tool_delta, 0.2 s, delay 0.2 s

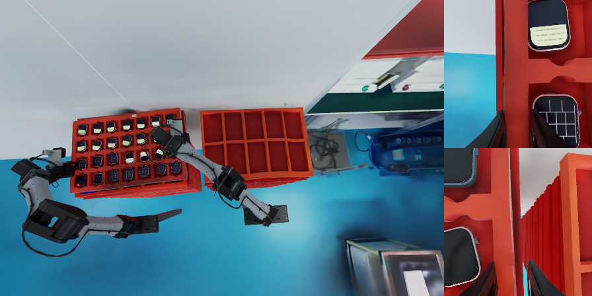R -200 985 279, -3 88 48, 99 -2 11, 30. L -704 985 148, -4 88 47, 99 -2 12, 24. Camera 1063, 0 97 22, 100 0 0

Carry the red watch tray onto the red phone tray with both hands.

R507498490501502500497 L512500500502502500503
